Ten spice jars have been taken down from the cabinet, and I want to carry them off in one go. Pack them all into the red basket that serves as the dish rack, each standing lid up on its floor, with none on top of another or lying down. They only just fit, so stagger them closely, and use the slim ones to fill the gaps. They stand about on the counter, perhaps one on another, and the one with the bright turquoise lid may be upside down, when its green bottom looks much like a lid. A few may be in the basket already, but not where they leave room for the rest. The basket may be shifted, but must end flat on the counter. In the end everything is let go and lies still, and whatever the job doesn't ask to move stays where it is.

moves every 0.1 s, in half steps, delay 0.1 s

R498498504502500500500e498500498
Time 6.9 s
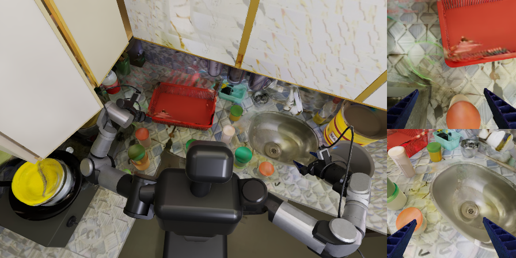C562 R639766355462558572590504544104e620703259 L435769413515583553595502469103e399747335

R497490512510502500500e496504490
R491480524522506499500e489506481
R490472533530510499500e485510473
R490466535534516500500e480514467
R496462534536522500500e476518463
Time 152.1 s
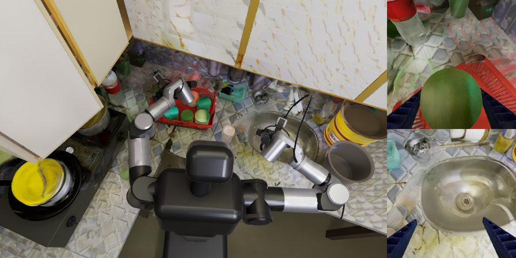C562 R609766384530573561590500456103e634720300 L453774456445566551568500574088e452723370

L500532500
L498520500
L498520498
L500526500
L500534498
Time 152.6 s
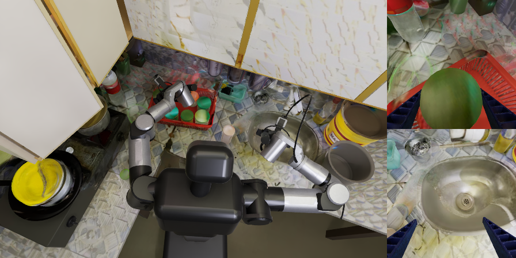C562 R609766384530573561590500456103e634720300 L454781456445566551568500573088e452726370

L498532500e502504500
L498528500e502504500
L496522500
L498522498
L498520498
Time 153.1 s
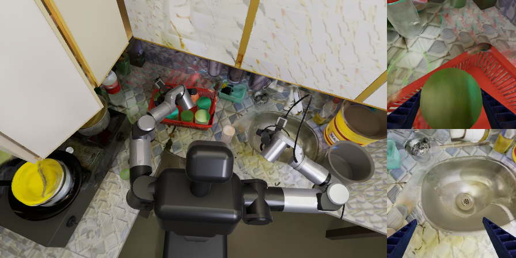C562 R609766384530573561590500456103e634720300 L454788456445566551568500573088e453728370

L500518500
L500518500
L498518500
L498516500
L498514498
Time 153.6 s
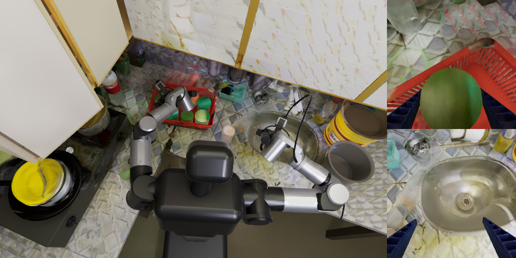C562 R609766384530573561590500456103e634720300 L454792456445566551568500573088e454730370

L498512498
L498512500
L500512500
L498512500
L498512500
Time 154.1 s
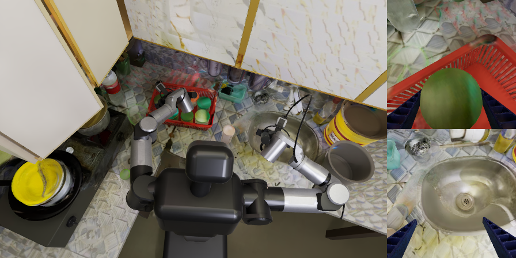C562 R609766384530573561590500456103e634720300 L454794456445566551568500573088e454732370

L498510498
L498510498
L500512500
L500512500
L498512498
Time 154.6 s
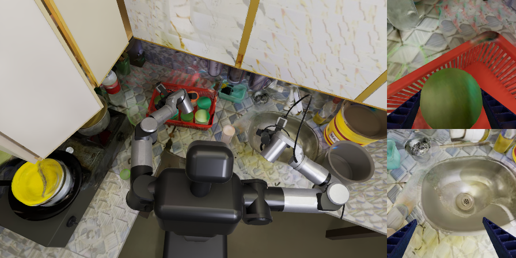C562 R609766384530573561590500456103e634720300 L454796456445566551568500573088e455733370

L498510498
L498508500
L498504500
hold
hold
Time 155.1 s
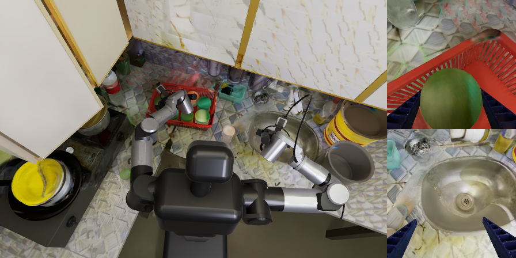C562 R609766384530573561590500456103e634720300 L454797456445566551568500573088e455734370

hold
L498502500500500502516
L498500500500500502516
L500500500500500500513
hold
L502488498
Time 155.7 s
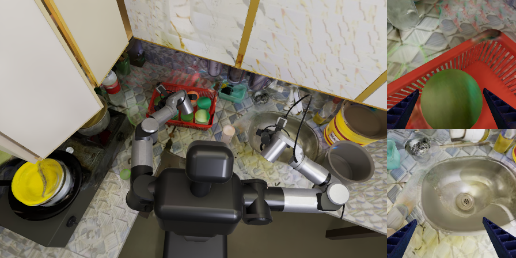C562 R609766384530573561590500456103e634720300 L453797456445566551568500573102e455733370

L502476498500502498500
L504472500
L504474500500502496500
L506474500
L502478498
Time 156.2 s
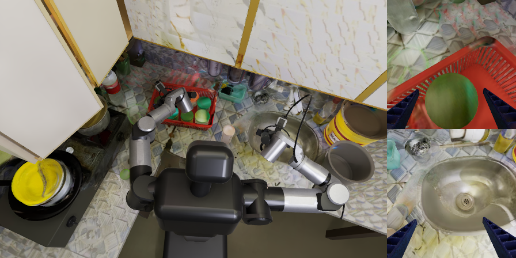C562 R609766384530573561590500456103e634720300 L453791456446566552569499573102e451730370

L510480496499508488500
L514478493501516480500
L516480495501516480500
L522484491499516480500
L520480491501516478500
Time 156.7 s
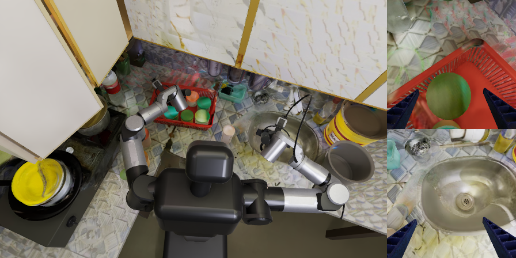C562 R609766384530573561590500456103e634720300 L456785455460572557575490566102e440725369

L516480491501516480500
L515482489501516480500
L517480489503518476500
L514482491501516480500
L511482489501516480500
